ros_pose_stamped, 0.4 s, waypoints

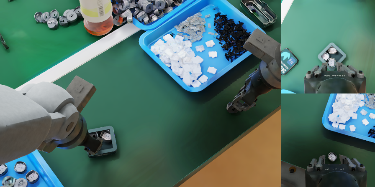R 361 -278 26, 29 12 -95, 37 -93 -1, 41. L 455 54 33, 12 -29 -95, -93 -37 0, 26. Camera 36 217 954, 43 -30 -85, -57 -82 0
right_pose: {position: {x: 0.3614, y: -0.2775, z: 0.0265}, orientation: {x: -0.969, y: -0.185, z: -0.157, w: 0.034}}
right_gripper: {position: 0.0415}
left_pose: {position: {x: 0.4549, y: 0.0543, z: 0.0327}, orientation: {x: 0.818, y: -0.553, z: 0.131, w: 0.087}}
left_gripper: {position: 0.0256}

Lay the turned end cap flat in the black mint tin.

right_pose: {position: {x: 0.3614, y: -0.2775, z: 0.0205}, orientation: {x: -0.970, y: -0.185, z: -0.156, w: 0.033}}
right_gripper: {position: 0.0193}
left_pose: {position: {x: 0.4533, y: 0.0555, z: 0.0267}, orientation: {x: 0.818, y: -0.554, z: 0.129, w: 0.085}}
left_gripper: {position: 0.0407}
